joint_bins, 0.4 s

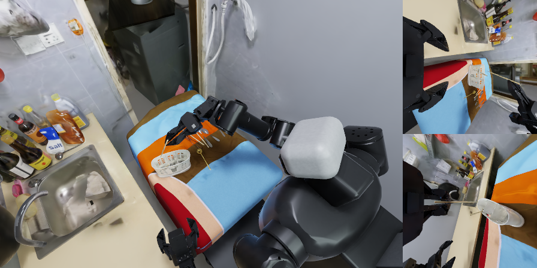R joints -51 -1 39 -95 -166 -47 -67, 514 189 306, 15 83 -53, -96 0 -27, 5. L joints 57 7 50 -162 28 50 -33, 263 338 179, 77 -21 -60, -27 -96 -1, 92. Camera 84 341 1032, 44 -34 -83, -61 -79 0

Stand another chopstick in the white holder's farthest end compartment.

143 128 132 151 118 153 150 0 128 128 128 128 128 128 128 255
